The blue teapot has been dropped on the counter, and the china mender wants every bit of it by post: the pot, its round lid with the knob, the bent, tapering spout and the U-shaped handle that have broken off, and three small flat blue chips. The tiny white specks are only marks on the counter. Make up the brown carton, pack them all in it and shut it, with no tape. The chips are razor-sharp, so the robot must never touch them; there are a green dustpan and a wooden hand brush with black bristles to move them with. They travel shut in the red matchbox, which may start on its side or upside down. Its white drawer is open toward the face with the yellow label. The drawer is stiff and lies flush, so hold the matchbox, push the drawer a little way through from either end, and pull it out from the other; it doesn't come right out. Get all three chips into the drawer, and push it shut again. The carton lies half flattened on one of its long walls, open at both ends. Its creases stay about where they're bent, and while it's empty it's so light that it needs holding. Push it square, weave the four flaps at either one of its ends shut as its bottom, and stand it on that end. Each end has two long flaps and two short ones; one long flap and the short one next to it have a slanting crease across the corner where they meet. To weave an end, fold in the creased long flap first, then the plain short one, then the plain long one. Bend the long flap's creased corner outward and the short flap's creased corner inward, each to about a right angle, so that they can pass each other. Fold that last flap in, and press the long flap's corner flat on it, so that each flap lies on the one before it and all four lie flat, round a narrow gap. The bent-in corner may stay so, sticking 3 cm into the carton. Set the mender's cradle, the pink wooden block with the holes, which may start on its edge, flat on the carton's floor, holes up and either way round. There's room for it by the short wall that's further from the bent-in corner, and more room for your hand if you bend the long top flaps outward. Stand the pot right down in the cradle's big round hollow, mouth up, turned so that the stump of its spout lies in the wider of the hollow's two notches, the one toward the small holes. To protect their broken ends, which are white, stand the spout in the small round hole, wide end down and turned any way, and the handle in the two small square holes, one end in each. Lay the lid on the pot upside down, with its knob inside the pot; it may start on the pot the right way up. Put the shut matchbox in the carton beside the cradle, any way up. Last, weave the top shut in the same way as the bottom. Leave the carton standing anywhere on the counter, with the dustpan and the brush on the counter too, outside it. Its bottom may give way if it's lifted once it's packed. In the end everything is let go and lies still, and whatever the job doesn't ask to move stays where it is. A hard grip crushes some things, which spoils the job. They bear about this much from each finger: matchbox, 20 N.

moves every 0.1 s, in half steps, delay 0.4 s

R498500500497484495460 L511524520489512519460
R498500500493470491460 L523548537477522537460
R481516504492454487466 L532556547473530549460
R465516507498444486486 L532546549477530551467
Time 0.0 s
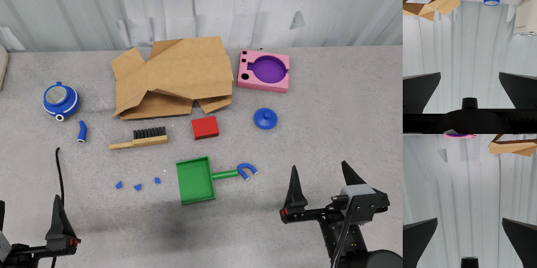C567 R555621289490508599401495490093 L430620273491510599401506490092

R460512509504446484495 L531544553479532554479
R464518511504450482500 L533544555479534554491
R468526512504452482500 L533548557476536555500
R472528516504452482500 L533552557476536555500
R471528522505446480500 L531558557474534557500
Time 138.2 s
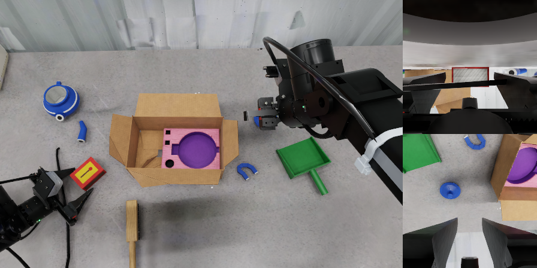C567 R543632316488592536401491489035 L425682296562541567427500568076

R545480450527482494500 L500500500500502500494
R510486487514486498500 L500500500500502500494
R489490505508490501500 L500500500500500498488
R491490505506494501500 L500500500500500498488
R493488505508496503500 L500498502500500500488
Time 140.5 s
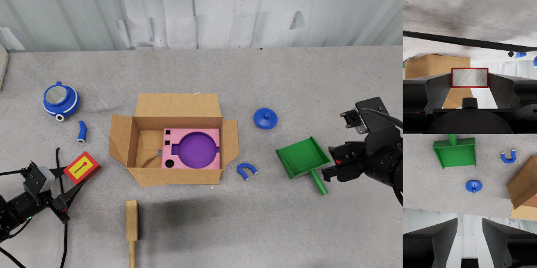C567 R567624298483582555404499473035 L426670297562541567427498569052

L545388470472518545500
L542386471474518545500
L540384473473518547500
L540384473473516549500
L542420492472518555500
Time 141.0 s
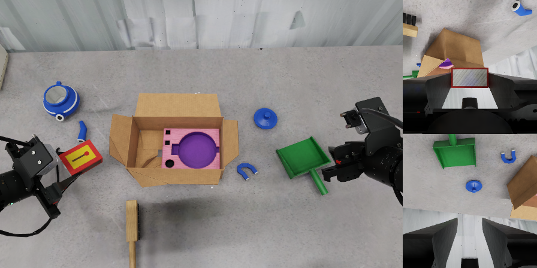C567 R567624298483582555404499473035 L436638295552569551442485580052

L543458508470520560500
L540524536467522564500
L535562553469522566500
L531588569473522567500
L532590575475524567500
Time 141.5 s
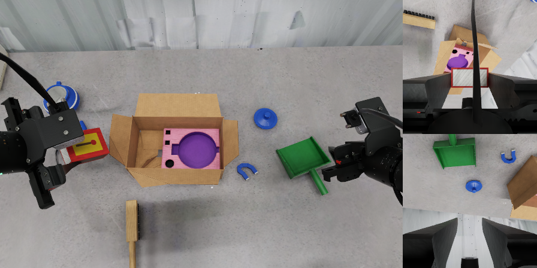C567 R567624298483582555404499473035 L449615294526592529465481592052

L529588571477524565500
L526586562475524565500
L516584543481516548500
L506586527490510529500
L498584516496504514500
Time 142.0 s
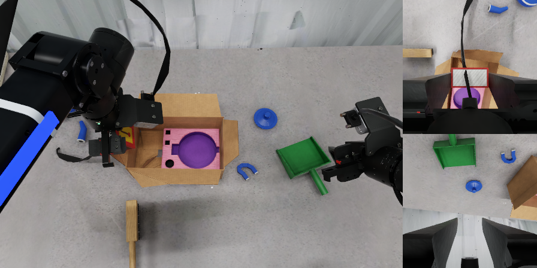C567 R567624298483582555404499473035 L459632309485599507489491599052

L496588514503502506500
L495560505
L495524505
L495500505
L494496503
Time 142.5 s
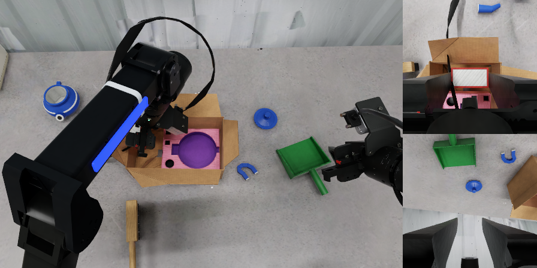C567 R567624298483582555404499473035 L463656317461592500501501600052

L494496501
L494496501
L496498501
L498498500
hold
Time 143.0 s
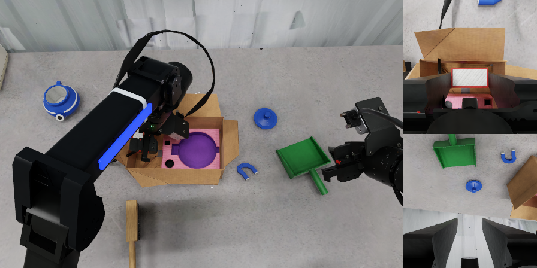C567 R567624298483582555404499473035 L463660318461592501501499600052

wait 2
L498520500
L498540500500502502500
L498550500
L500550502
L501536504
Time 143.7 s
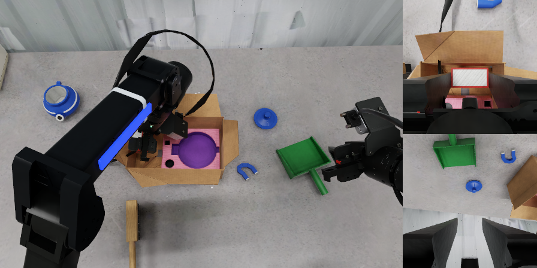C567 R567624298483582555404499473035 L463659318460591501501499600052

L502526502
L500514500
L500508500
L500506500
L500504500
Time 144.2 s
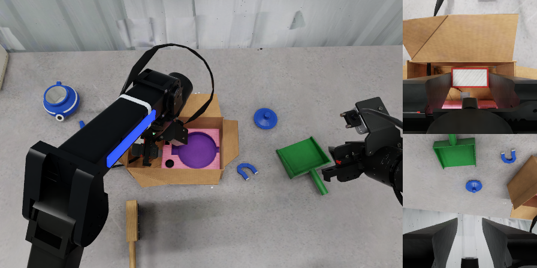C567 R567624298483582555404499473035 L462669318459591501502499600052

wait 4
L500502500500500500514
L500502500500500500511
L500502500500500500507
hold
hold
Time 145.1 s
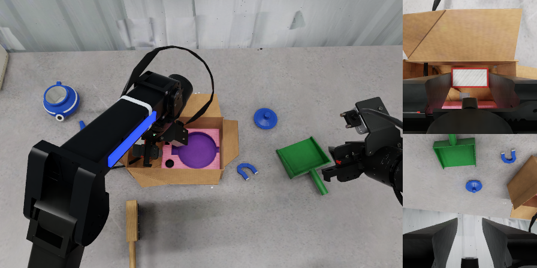C567 R567624298483582555404499473035 L462670318459591502502499600053

hold
L500488498
L500474500
L500448498
L502426502
L502444500
L500474498
L501496496
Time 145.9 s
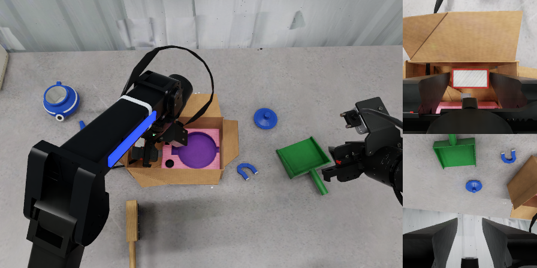C567 R567624298483582555404499473035 L462667317458591501502500600062

L502496498
L502496498
L502496498
hold
hold
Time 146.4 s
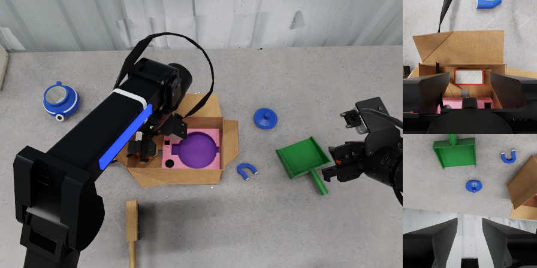C567 R567624298483582555404499473035 L462660318459591501502500600062

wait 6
L496470501
L492438501
L475432503507482495500
L460444501512464487500
L445458501517446480494
L441460502520436474494
L441466506522432473488
L440472508524430473488
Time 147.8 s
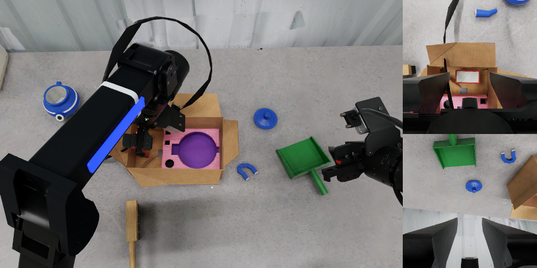C567 R567624298483582555404499473035 L459649318462592502493495600062

L440492508524430473490
L440506510526430471495
L438536514526432471500
L435558519528432472500
L436580522528430474500
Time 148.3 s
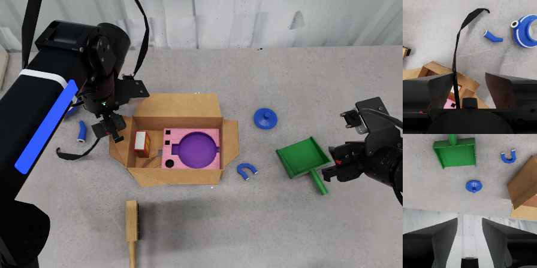C567 R567624298483582555404499473035 L443641318479598502442486580045

L438590524530430474500
L444584527532430472500
L450576527532430472500
L463576533525456483500
L473584537515480492500
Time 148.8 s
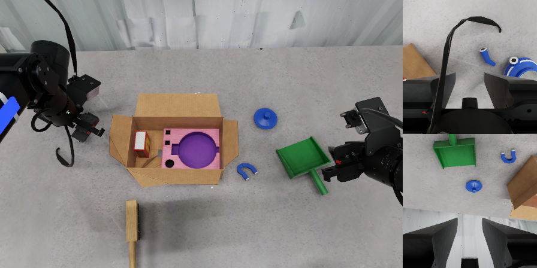C567 R567624298483582555404499473035 L428656319495599512407491536044

L486558526508494497500
L494524513
L498500512
L499498510
L499500508
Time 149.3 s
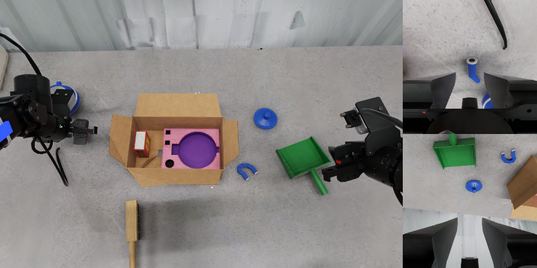C567 R567624298483582555404499473035 L420673322501597524400500505044

L499500508
L499500506
hold
hold
hold
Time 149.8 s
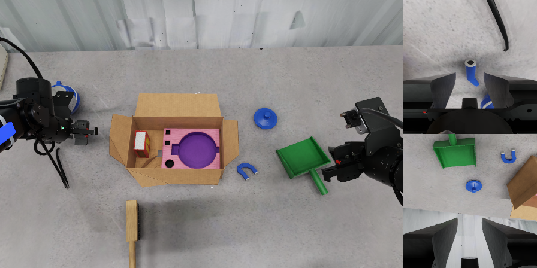C567 R567624298483582555404499473035 L420674323501597525400500504044

hold
L499530508500502500500
L500560518500504500500
L500560516
L500540514
L500512514
L501504508
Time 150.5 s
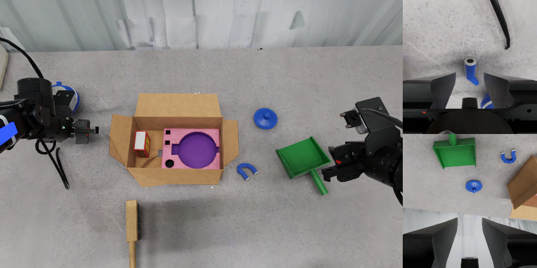C567 R567624298483582555404499473035 L420679325502597526400501505044

L502502500500502502460
L502502500498502502460
L500502500498502502471
L498502498498502502481
L498502498498500502481
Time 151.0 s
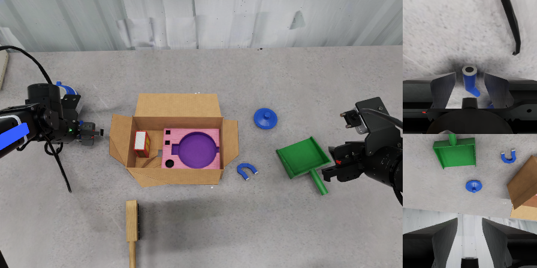C567 R567624298483582555404499473035 L420684327502596527400500505030

L498502498500500500481
hold
hold
hold
hold
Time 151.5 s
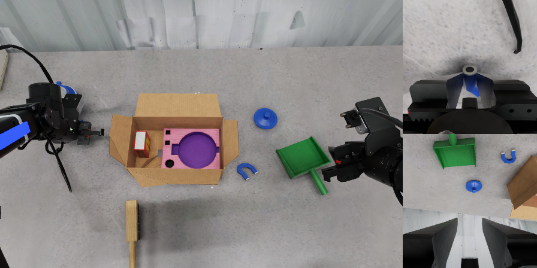C567 R567624298483582555404499473035 L420684327502596526400500506020

R447504515483492508505 L500472498
R393508528466482515505 L501442496
R364510534457478520500 L515416496504504499490
R365512530455480520500 L526408500508508497490
R363510530455480520500 L556398491520522489490
R361510527453480520500 L577392484527534481490
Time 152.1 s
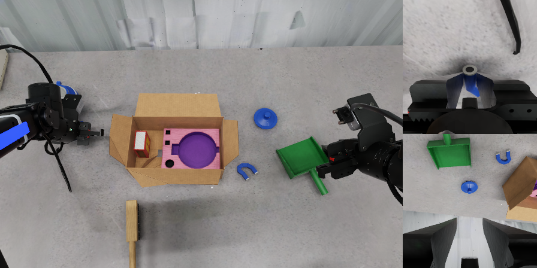C567 R557625301475585546406492466039 L420681326502597525400501506020

R361510525453480522500 L589384486533540478490
R362510523451478522500 L590380490537540479490
R366508522453478520500 L595388485537542477490
R372508519453478520500 L599392483537542477490
R396508510457480516500 L610426481542546475490
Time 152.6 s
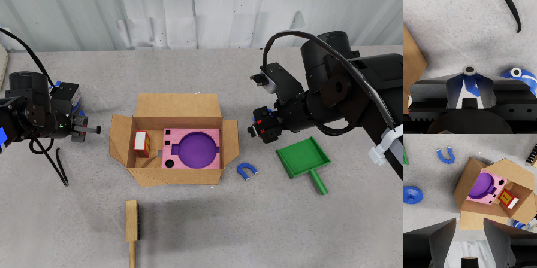C567 R524628310457590508417464457039 L431657323515592537403506523020

R417510501460482515500 L616456479544550474490
R429526486473488508500 L620498478546554472490
R431544476481494504500 L620516480550554471490
R454532482492498501500 L622526480552554471490
R479518493 L622526480554554471490
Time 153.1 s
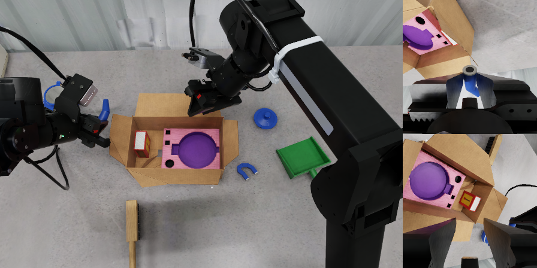C567 R498630318446581477430441459039 L451640317541576550415512552020

R500508500 L580504491539534479490
R502504498 L534484501524516489490
R501504496 L507476509513504496490
R501504496 L503484505505502497490
R501504496 L506486503
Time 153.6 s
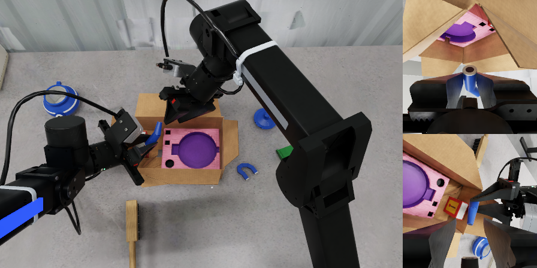C567 R487635316444576468434435461039 L479650309576546546447504584020

R501502496 L506488503
R501502496 L504488503
L502492500
L502496500
hold
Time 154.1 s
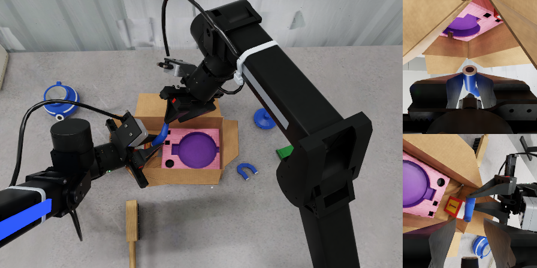C567 R487635316444576468434435462039 L479648311577543547447501585020

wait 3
R481526489495500505500
R464550481488500513500
R462546485494498511500
R469528492501500508500
R484510500
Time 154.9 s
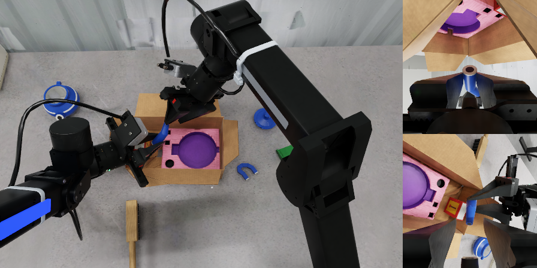C567 R487637314444575465434434464039 L480647311578542547448501585020

R492498503
R497490506504500503461
R497492504504500501461
R499494504504500501474
R503498508506500497483
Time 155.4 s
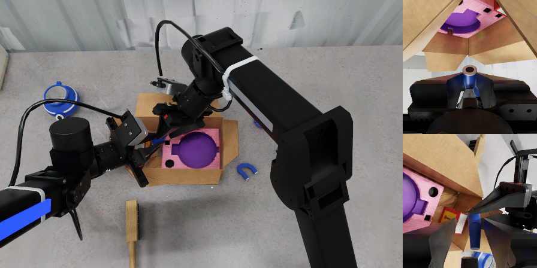C567 R481645311441571462437430467039 L480647311578542547448501585020

R503500506505500497483
R503500506505500497483
R503500505
R503500505
R503500505
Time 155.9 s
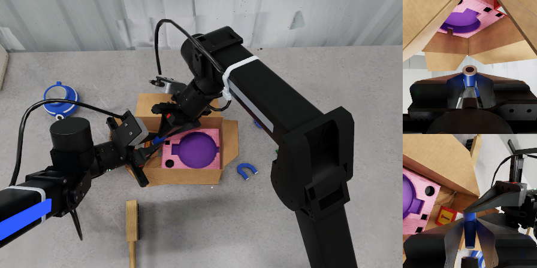C567 R481644311440570462438429467018 L480647311578542547448501585020

R503502505
R503502505
R502502502
R501502504
R501502504
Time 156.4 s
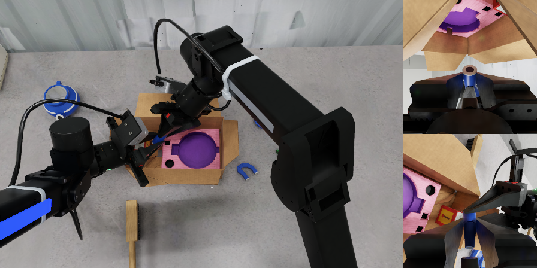C567 R481644311440571462438430466018 L480647311578542547448500585020

R504502503
R502502502
R502502502
R502502502
hold
R502502502 L500502500500500500524
R502502502 L498502500500500500524
L500500500500500500520
R486490482491498507490 L503492505
R483488479491496509490 L503492506
R490492485493498507490 L501492504
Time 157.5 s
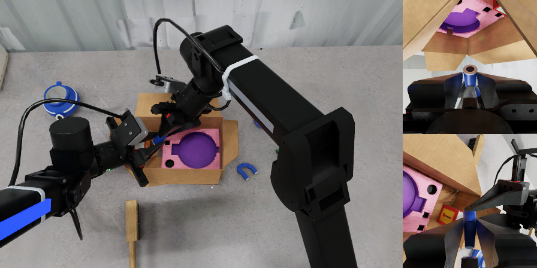C567 R483645313443575466435434463018 L479648310577543546448502585039

R497496495 L501494504
L483486492
L463476479
L450474469
L450478465
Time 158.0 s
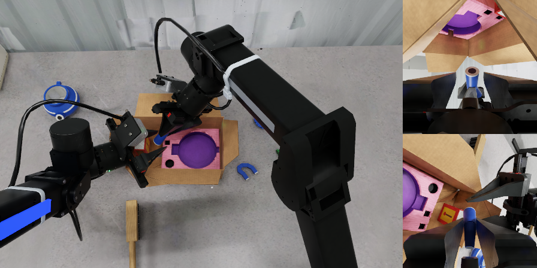C567 R481644312441572464437430465018 L480648310578542547448501585043

L473490476
L490500486
L499506492
L499504494
L499502496
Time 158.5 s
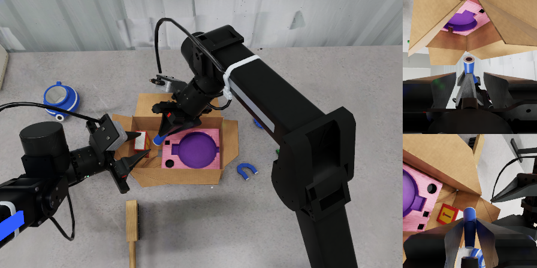C567 R481644312440571463438430465018 L470641306577541548447500585043

L499502496
hold
hold
hold
hold
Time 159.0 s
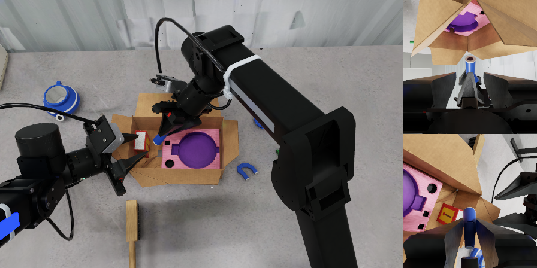C567 R481644312440571463438430465018 L470642305578542547448501585043

R501504492505514478490 L460486482489478507500
R502510486510528459490 L418472465480458513500
R502510488516536446490 L389466459471442518500
R499510490518540444490 L385474454467440518500
R507516493518544440490 L388478448463440517500
R511516493518544440490 L388478446465440517500
R511518493518544440490 L386474448465438517500
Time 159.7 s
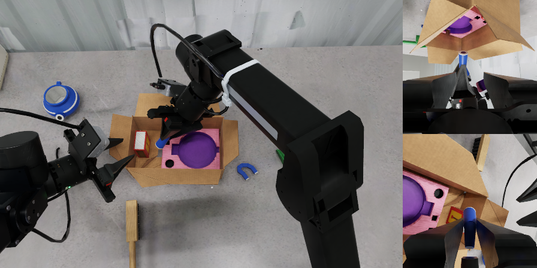C567 R481645309451583473422445471018 L458636300564550558432503573043

R513518496518544440490 L386470448467438518500
R515544496514534456490 L386468446467438518500
R517566494510522471490 L387468444467440518500
R514582502506514485490 L428482464478460511500
R505590507507508493490 L470494484489482505500
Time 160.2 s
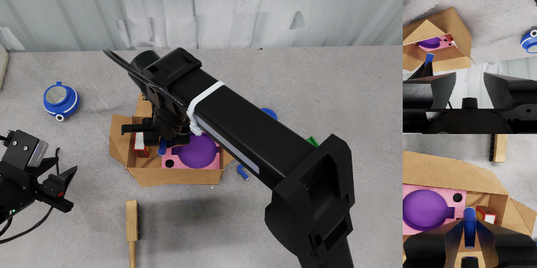C567 R481648306484598492402483490018 L435629290530570565407505537043

R501558508506504497490 L492498497
R501522510506502497490 L494494501
R503500508506502497490 L494494503
R505500507506502497490 L495494503
R505500507505502497490 L495494503
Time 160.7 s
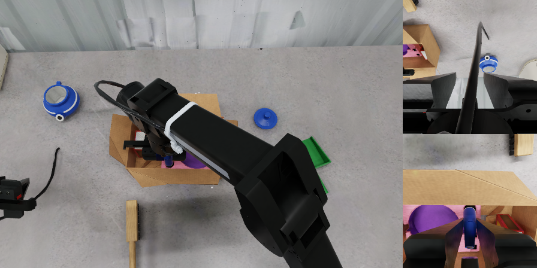C567 R482664304499600496400499501018 L419625282505582557400501507043

R505498507505502497490 L498496502
R503498505
R502498502
hold
hold
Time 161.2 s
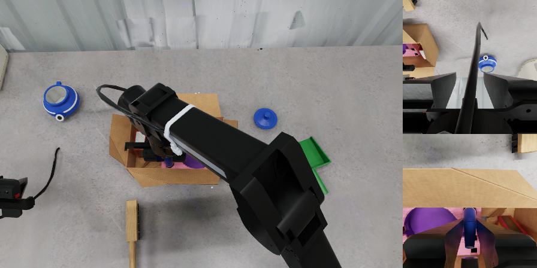C567 R482666304499600497400499502018 L419624282504582557400500506043

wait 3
R500508500504500501490
R498516500506500501490
R498514500
R498506500
R500508502
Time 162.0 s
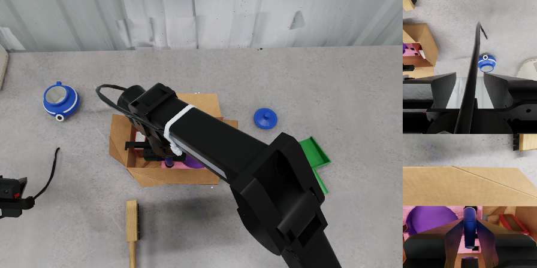C567 R483666305500600499400500502018 L419624282504582558400500506043

R500514502
R500522500
R502528498
R502536498
R502542500
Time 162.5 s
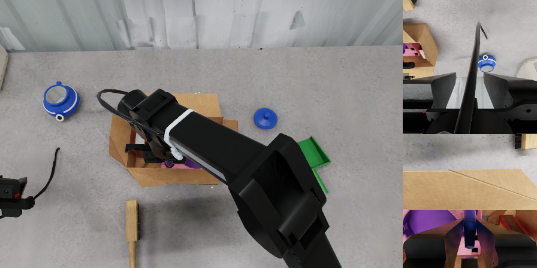C567 R482667305499600501400499502018 L419624282504582558400500506043

R502530500
R502516500
R502506500
R502506500
R502506500
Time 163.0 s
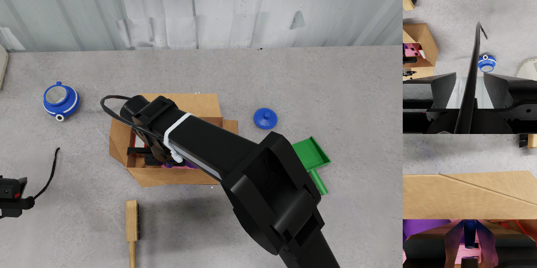C567 R482674305499600501400499502018 L419624282504582558400500506043

R502506500
R502506500
R502504500
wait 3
R500500500500500500517
R500500500500500500517
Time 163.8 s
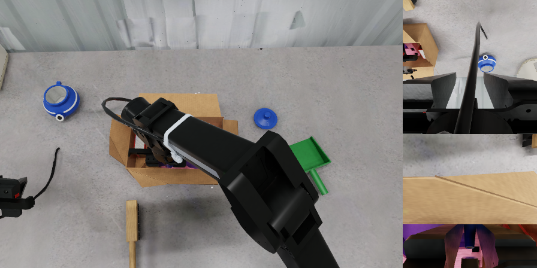C567 R482674305500600501400500502018 L419624282504582558400500506043

R500500500500500500514
hold
hold
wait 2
R500488500
R500474500
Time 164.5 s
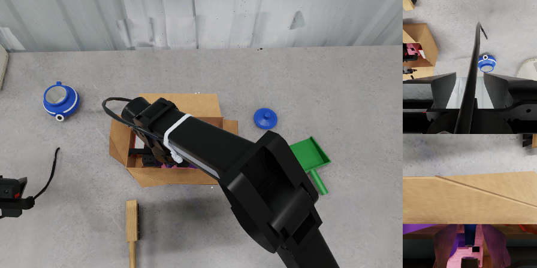C567 R482674305500600501400500502033 L419624282504582558400500506043

R500450500
R500428500
R500446500
R500474498
R501496496
R501498496
R498496498
hold
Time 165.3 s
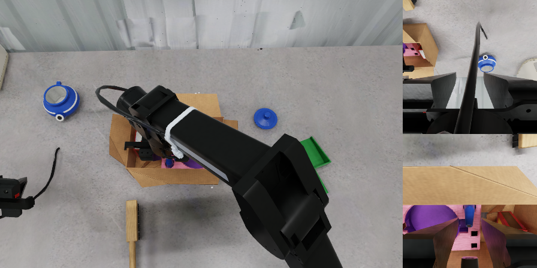C567 R482665305499600502400499502033 L419624282504582558400500506043

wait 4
R502468500
R504436499
R529404494506494503500
R554390487512488504500
R591412482520478505529
R612440481524470503529
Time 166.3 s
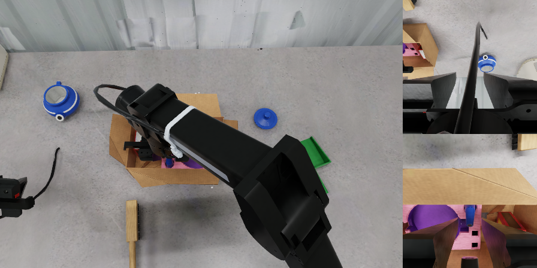C567 R482662305500600501400500502033 L419624282504582558400500506043

R621470484531462506517
R621486486539454511500
R623502487543450512500
R621512488546446514500
R602548492539454513500
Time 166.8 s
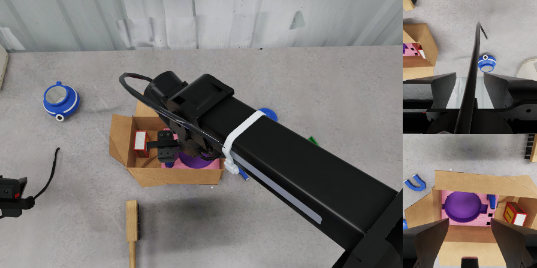C567 R504641299494599515401496486061 L419624282504582558400500506043

R581580495531462510500
R555608499523470507500
R538616505523476507500
R511604522519482509500
R495590538515488508500
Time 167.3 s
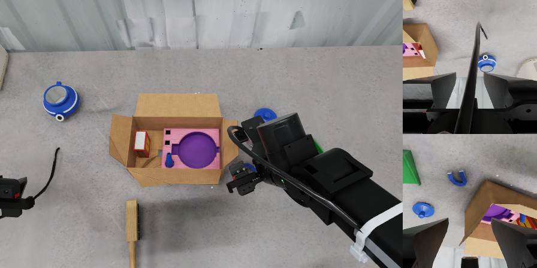C567 R534651294480591535410497456061 L419624282504582558400500506043

R485542536515494508500
R489508521511496506500
R490490511507496505500
R492494503503496505500
R492496503503496505500
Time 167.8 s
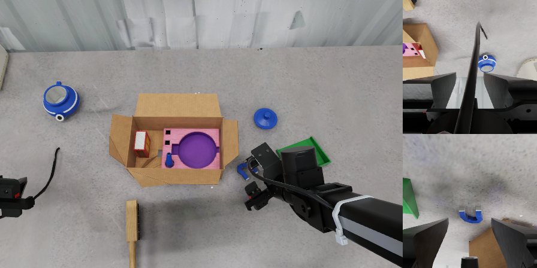C567 R539676295475589539415499447061 L419624282504582558400500506043

R492494503503498505500
R494496501
hold
hold
hold
